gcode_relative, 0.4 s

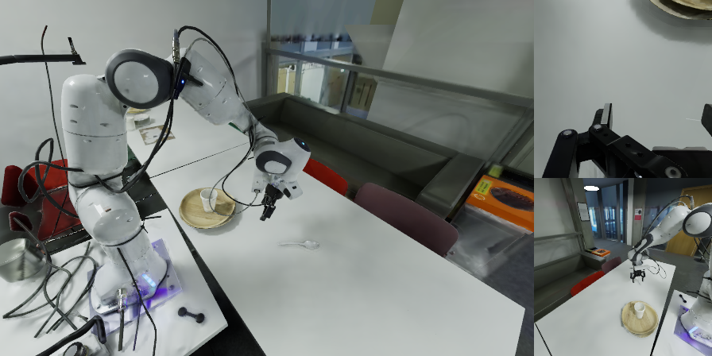R 454 -61 120, -31 23 -92, 62 79 -1, 87. Camera 98 -564 771, 47 63 -61, 81 -59 2

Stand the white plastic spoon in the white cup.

G91 G1 X16.0 Y-41.0 Z-9.2 A-4.1 B-5.7 C-1.0 S87.4
